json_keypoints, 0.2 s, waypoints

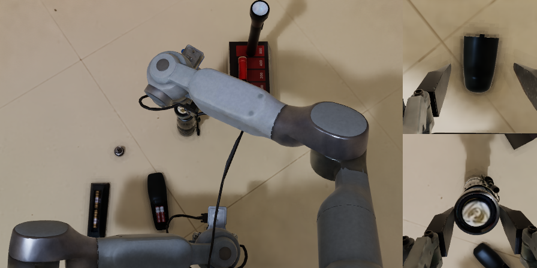R 535 -32 178, 9 -7 -99, -64 -77 -1, 48. L 211 -70 51, 17 -3 -99, -15 -99 0, 66. Camera 97 -21 1460, 27 -3 -96, -12 -99 0
{"right": {"points": [524.5, -23.5, 297.2, 556.9, -5.5, 178.1, 513.7, -57.8, 177.8]}, "left": {"points": [190.4, -67.4, 169.0, 204.0, -113.2, 50.7, 217.2, -27.7, 50.8]}}

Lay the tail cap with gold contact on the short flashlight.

{"right": {"points": [524.6, -23.5, 297.2, 543.1, -22.3, 178.0, 527.5, -41.1, 177.9]}, "left": {"points": [189.0, -64.9, 161.1, 202.9, -110.1, 42.7, 216.3, -25.0, 43.2]}}
